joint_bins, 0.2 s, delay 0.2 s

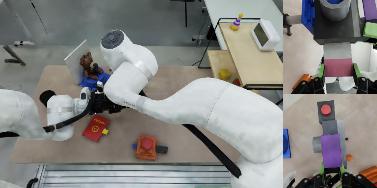R joints 75 13 -29 -96 -9 112 79, 467 40 217, 23 -12 -97, -49 -87 -1, 31. L joints -14 -2 1 -150 -108 100 64, 400 54 161, 10 -100 0, -1 0 100, 58. Camera -2 3 879, 53 -2 -85, 0 -100 2

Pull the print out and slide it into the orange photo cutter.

128 128 128 128 128 128 128 0 129 121 130 120 131 126 129 52
